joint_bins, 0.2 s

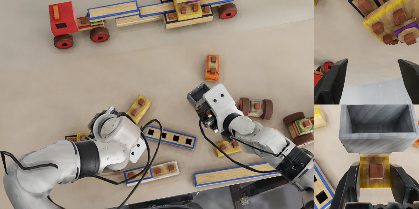R joints -45 -69 43 -13 81 39 -12, 338 -126 52, 58 38 -72, 54 -84 -1, 31. L joints -121 45 -115 -25 -6 47 -71, 300 132 112, 32 38 -87, -76 65 1, 61. Camera 70 17 929, 31 -3 -95, -10 -100 0

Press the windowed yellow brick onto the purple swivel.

128 127 128 128 125 127 132 0 128 128 128 128 128 128 128 197
